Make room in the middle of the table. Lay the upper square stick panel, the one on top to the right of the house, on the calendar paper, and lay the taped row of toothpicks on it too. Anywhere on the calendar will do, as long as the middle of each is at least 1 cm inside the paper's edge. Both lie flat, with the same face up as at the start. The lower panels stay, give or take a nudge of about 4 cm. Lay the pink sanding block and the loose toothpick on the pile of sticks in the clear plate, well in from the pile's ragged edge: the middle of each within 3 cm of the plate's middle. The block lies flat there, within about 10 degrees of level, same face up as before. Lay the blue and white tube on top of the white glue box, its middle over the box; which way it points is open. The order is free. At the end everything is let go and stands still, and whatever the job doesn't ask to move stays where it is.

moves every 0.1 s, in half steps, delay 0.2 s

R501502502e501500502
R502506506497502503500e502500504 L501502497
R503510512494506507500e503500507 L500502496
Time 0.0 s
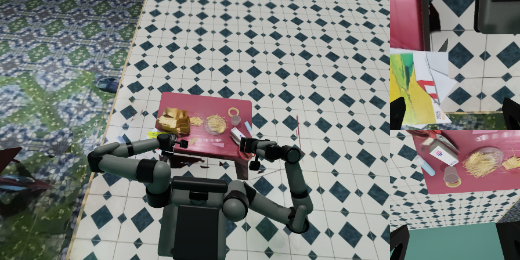C562 R572731354497583555400493506089e608728266 L467787367499600500490500400089e408698319

R502514521493508509500e505500513
R504518526492512512500e507500517
R501522530491512515500e508500520
R501526534489514515500e510498524
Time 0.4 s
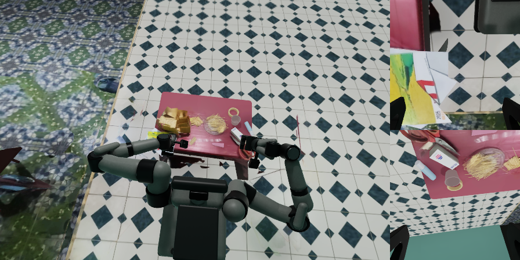C562 R572734357496586552401488511089e609728268 L467787367499600500490500400089e408698319

R500528537487516516500e509496529
R496532538484516515500e511496532
R494534539483516516500e512494534
R492532540484518515500e511492532
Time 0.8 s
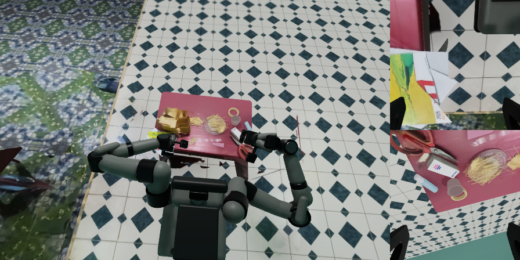C562 R573740363491589544405479524089e611728273 L467787367499600500490500400089e408698319

R492534540484520515500e509490533
R488538535482520514500e509490533
R487540531481520512500e509488533
R484536530485518510500e508486531
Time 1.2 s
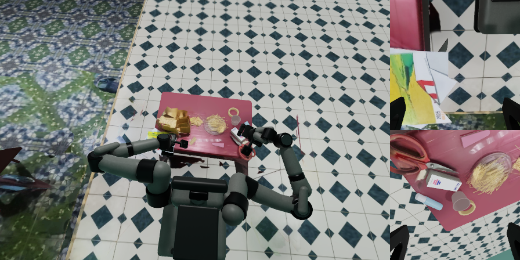C562 R572748371486593533412473540089e613727279 L467787367499600500490500400089e408698319

R485538526484518509500e506484530
R484538519483520507500e505484528
R483536516485518506500e504484526
R481534512487516505500e503482524
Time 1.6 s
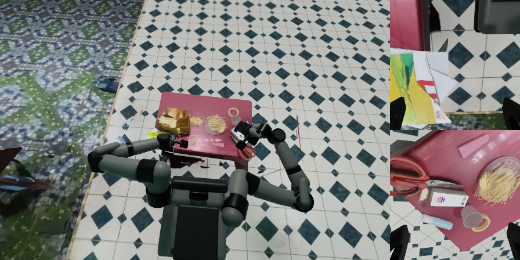C562 R569758376483596522421474556089e614724286 L467787367499600500490500400089e408698319

R483534507486516503500e502482521
R484530502486516502500e501484519
R486526502487514501500e500484517
R487522499492512501500e501486513
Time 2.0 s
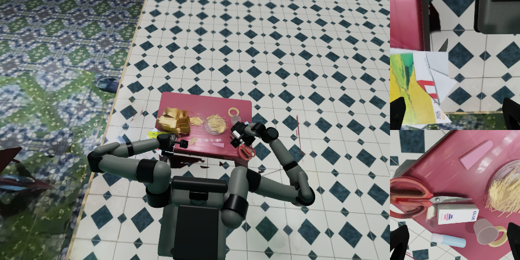C562 R566767378483598512430479569089e615721290 L467787367499600500490500400089e408698319

R488518498494510500500e499488509
R489518494493508499500e499488509
R491516495494508500500e499490507
R493506499e500492504
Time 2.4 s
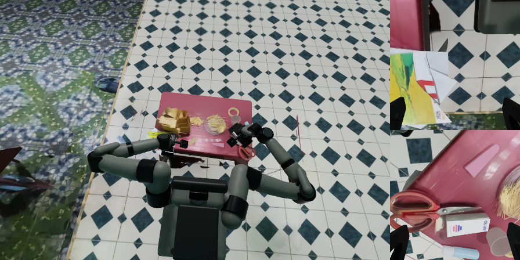C562 R564772377484598506437485576089e615718292 L467787367499600500490500400089e408698319

R496504500497502499500e499496503
R495504498e499500503
R496498502
R499496503
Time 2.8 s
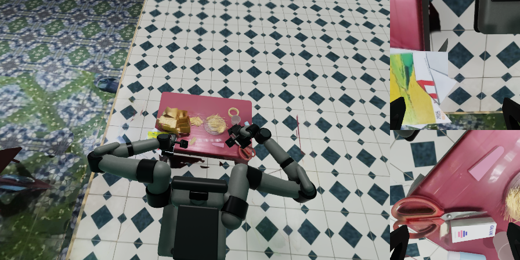C562 R563774376484599504439487578089e615717293 L467787367499600500490500400089e408698319

hold
hold
R500500504501504502500e500498500
R501504513500512506500e498502501
R498510522500520511500e498512505
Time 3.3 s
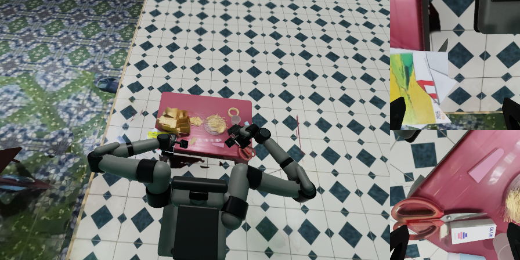C562 R563774376484599504439487578089e615717294 L467787367499600500490500400089e408698319

R496522532498530516500e495524509
R493528542497538519500e491532515
R489534548497542519500e487534520
R480540547497542519500e483536528
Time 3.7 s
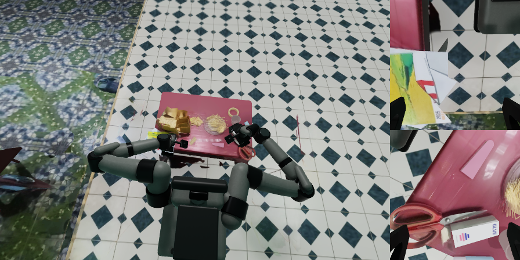C562 R563777381478597505454485588089e614720295 L467787367499600500490500400089e408698319

R472550542493542516500e479536534
R465558536489540511500e475534540
R455562527488536507500e471532546
R449562518489530500500e468526550
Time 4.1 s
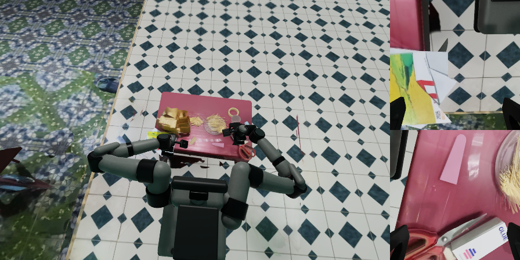C562 R560788388470595508485487598089e611726301 L467787367499600500490500400089e408698319

R450560510491526493500e466520550
R451556502491520489500e466514548
R456548498492514486500e465510547
R465540495496510484500e469506541
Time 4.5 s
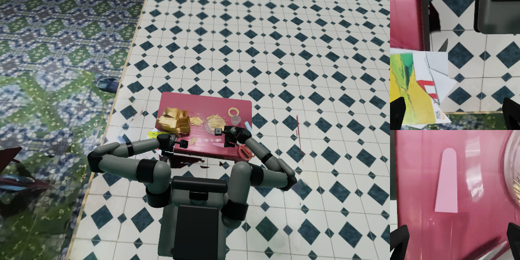C562 R552802390473596504507497600089e605731310 L467787367499600500490500400089e408698319

R474530493498508486500e474502532
R483522494499504487500e480500525
R491512499501502491500e487498516
R497504503e494498507
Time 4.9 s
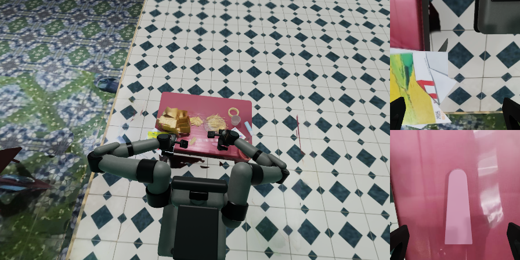C562 R546810387483599502514501599089e599733317 L467787367499600500490500400089e408698319

hold
hold
hold
hold
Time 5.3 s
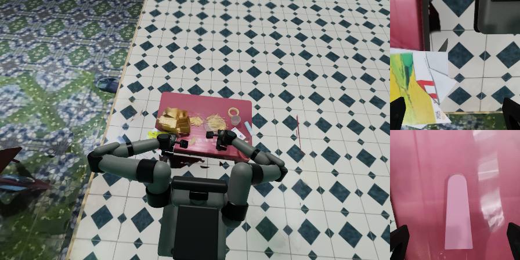C562 R545811388486599502515500599089e598732319 L467787367499600500490500400089e408698319

hold
hold
hold
hold
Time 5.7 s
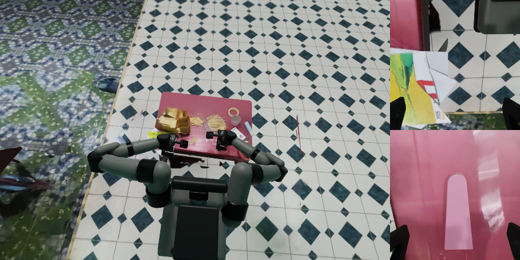C562 R545811388486599502515500599089e598732319 L467787367499600500490500400089e408698319

R494508500500500500460
R490514502500500500460
R489516500500500500471
R494516500500500500491
R498514496
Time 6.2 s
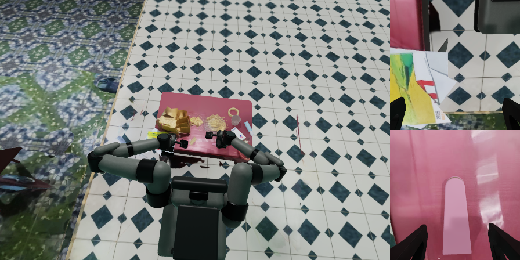C562 R545812388487599503515499599050e597733319 L467787367499600500490500400089e408698319

R498512496
R498506496500500500469
R499504498500500500469
R497502497499500503482
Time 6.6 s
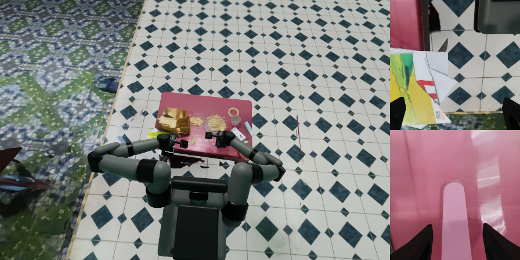C562 R544814389487599503515499599039e597734320 L467787367499600500490500400089e408698319

R497502497499500503492
R498502496498500501492
R499502498500500500492
R499490498
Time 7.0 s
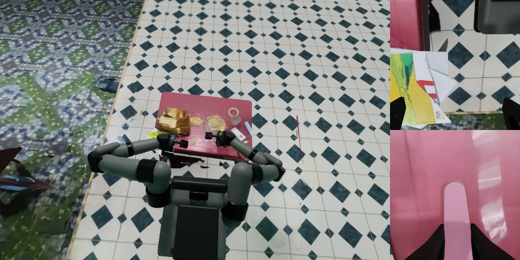C562 R544814388487599503515499599023e597734320 L467787367499600500490500400089e408698319

R499480498
R500458500
R503442501
R504454505
R503480503
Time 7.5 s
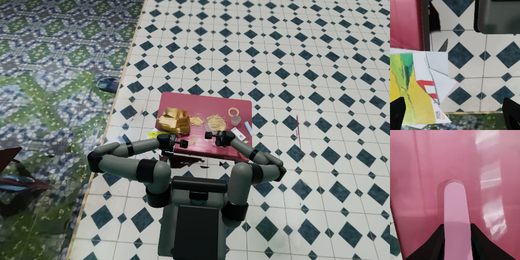C562 R543810388486599503515499599023e597733319 L467787367499600500490500400089e408698319

R503498497
R503500497
R503500497
hold
